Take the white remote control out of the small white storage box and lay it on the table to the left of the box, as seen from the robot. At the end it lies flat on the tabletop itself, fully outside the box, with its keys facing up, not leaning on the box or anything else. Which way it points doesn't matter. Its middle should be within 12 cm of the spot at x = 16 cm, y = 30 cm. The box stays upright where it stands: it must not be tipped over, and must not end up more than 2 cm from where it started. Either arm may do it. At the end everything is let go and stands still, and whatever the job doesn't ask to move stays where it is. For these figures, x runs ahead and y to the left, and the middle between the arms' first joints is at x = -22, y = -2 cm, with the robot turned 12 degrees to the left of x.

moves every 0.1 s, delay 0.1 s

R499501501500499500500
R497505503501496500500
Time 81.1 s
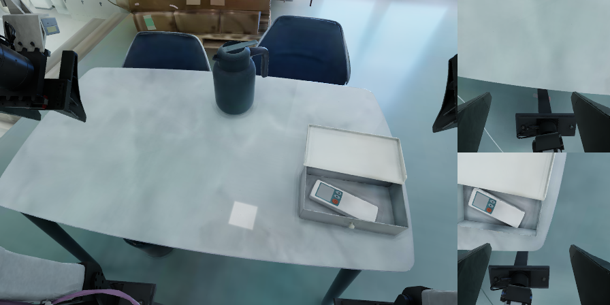C555 R595582320505588546600499492087 L417581333503588547600500492087

R493511506502491500500
R487516509504486500500
R480518510506480500500
R474519509508475500500
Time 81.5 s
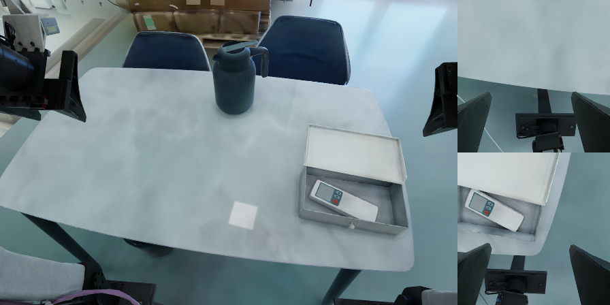C555 R594588323502589546600499498087 L417581333503588547600500492087

R470523508510471499500
R467528506511467499500
R464532503511465499500
R462535501512464499500
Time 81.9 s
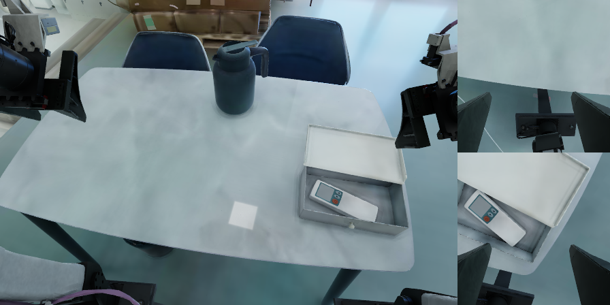C555 R587600327490584553597497524087 L417581333503588547600500492087

R460536498513464499500
R459536494514464499500
R460534491515465499500
R462532489515466499500
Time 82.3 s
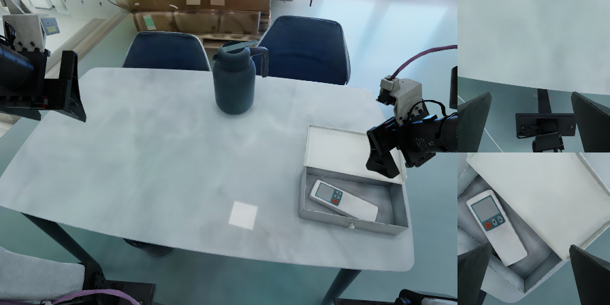C555 R577615327473578556583490554087 L417581333503588547600500492087

R464529487514469499500
R467524486513472499500
R472518487512476500500
R477512490510480500500
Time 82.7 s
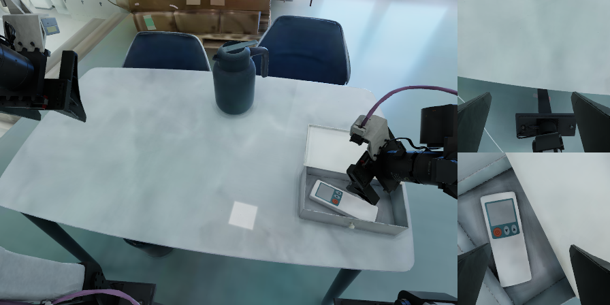C555 R568627323459572555565481574087 L417581333503588547600500492087

R482505493508485501500
R487498497506490501500
R490494499505493502500
R492492500505495502500
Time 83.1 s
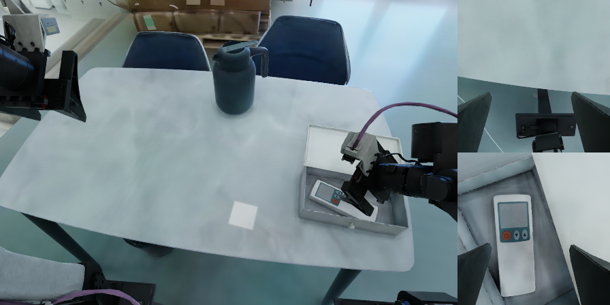C555 R565631320453570553556477580087 L417581333503588547600500492087

R492493500504496502500
R493493500504496501500
R493494500503497501500
R495495500503497501500
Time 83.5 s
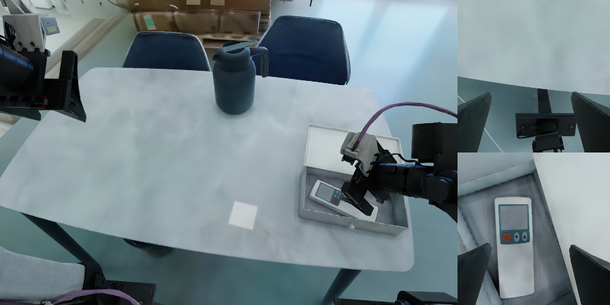C555 R564631320451569554555476580087 L417581333503588547600500492087

R497497500
hold
hold
hold
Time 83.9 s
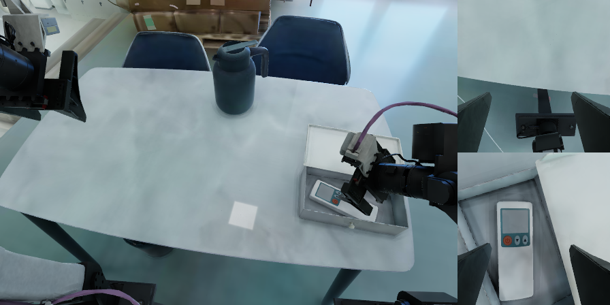C555 R563630320450567554553475581087 L417581333503588547600500492087

hold
R499512500493500500482
R498524500487500501482
R498534500483500501490
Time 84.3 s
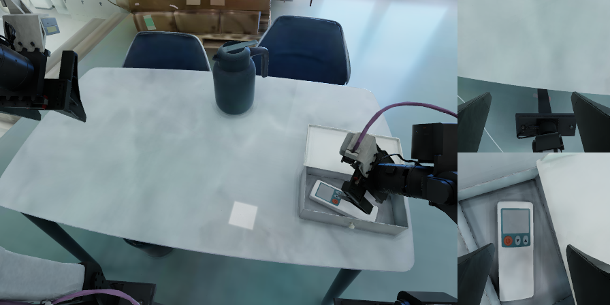C555 R563632320449569552553477582075 L417581333503588547600500492087

R499531500485500501500
R499524501489500500500
R499512503494500500500
R500510505495501500500
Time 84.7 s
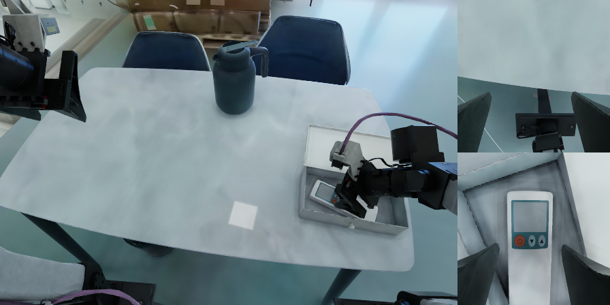C555 R563643318449576539552492585070 L417581333503588547600500492087

R500510505495501500500
R500511505495501500500
R500509505496501500500
R501507506497501500500
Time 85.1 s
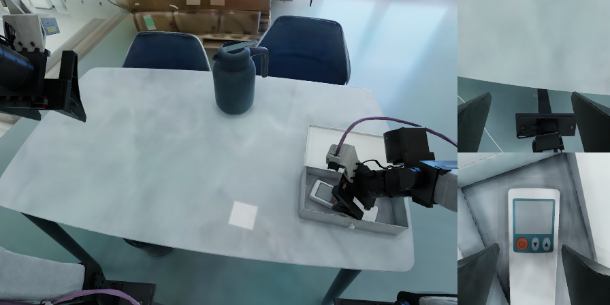C555 R562647318449578535552496585070 L417581333503588547600500492087

R501504505
R501504505497501500500
R501506504496501500500
R501508504496501500500
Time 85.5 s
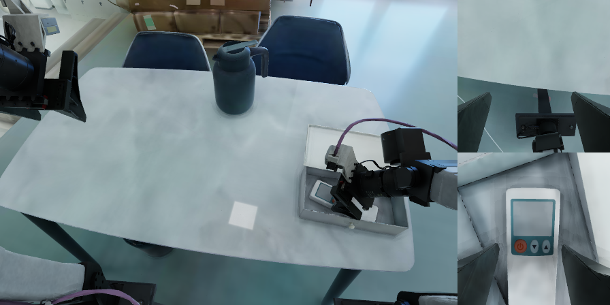C555 R562649318449579534552498585069 L417581333503588547600500492087

R501506503497501500500
R501504503
R501503503
R501503502
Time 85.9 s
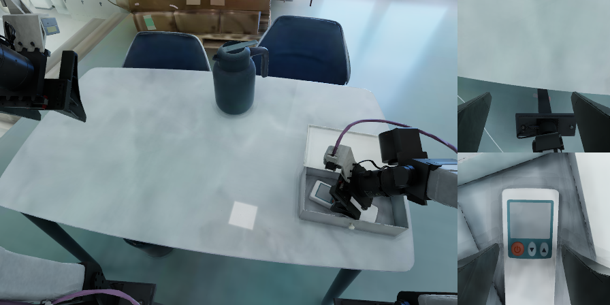C555 R562650319448579533552499585069 L417581333503588547600500492087

R500502502
R501502502
R501501502
R501500502
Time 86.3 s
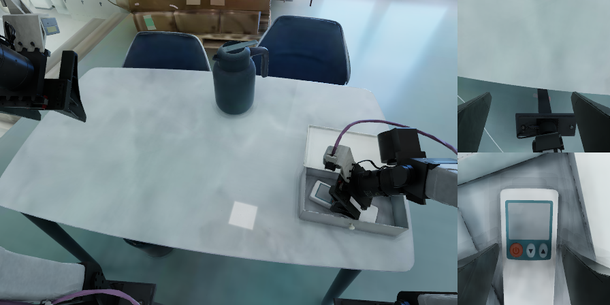C555 R562651319448580532552500585069 L417581333503588547600500492087

R500499502
R500498502
R500498502
R501498502
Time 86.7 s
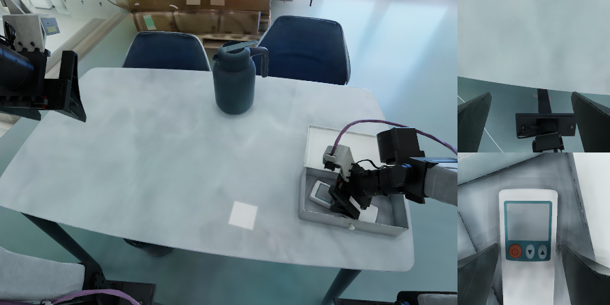C555 R562651319448580531553501585069 L417581333503588547600500492087

hold
hold
hold
hold
R500500500500500500460
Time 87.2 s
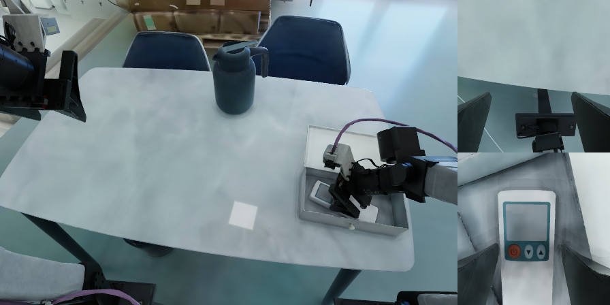C555 R562650319448580532553501585069 L417581333503588547600500492087

R500500500500500500460
R500500500500500500460
R500500500500500500460
R500501500500500500460
